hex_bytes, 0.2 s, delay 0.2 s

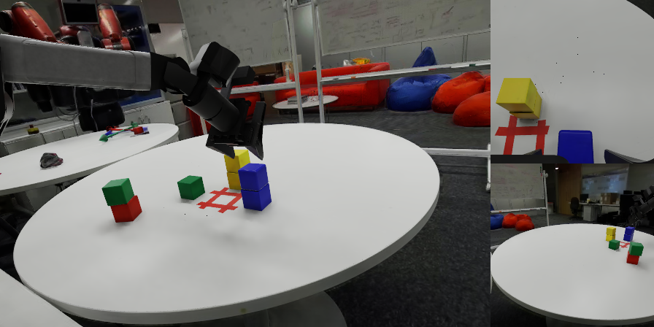R -32 197 633, 41 65 63, 84 0 -55, 74. Camera 328, -5 32 95, 99 16 0

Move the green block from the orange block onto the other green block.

7AA70772786280D7AF001
